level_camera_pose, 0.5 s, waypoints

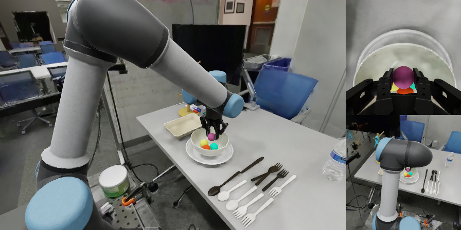R 163 498 673, 0 100 0, 76 0 -64, 34. Camera 575, -3 49 87, 100 5 0
R541624418500600500576500436034

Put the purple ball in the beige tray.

R526610426500600500563500422034
